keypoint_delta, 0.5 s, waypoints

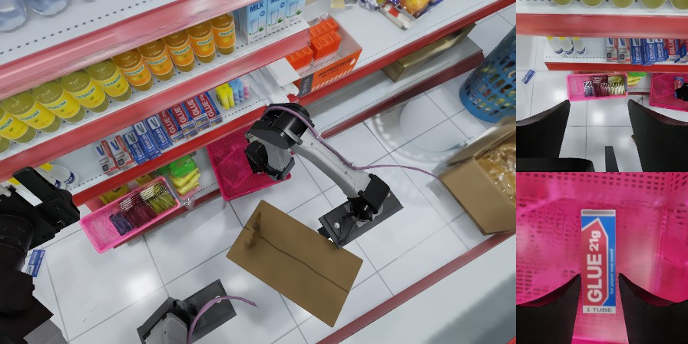R 0 993 414, -30 73 61, 89 -1 45, 46. L -356 421 97, -43 54 73, 86 1 50, 72. Camera 1154, 0 94 34, 100 0 0

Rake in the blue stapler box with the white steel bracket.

R509457493473491491497492514 L549538535488497492519473533
